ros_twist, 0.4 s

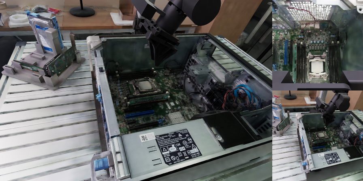R 322 126 144, 21 -37 -90, -85 -52 2, 30. Camera 723 143 398, -69 -11 -71, -27 96 11

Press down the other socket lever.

twist: {linear: {x: -0.003, y: 0.002, z: -0.004}, angular: {x: -0.01, y: 0.03, z: 0.00}}
gripper: {position: 0.030}
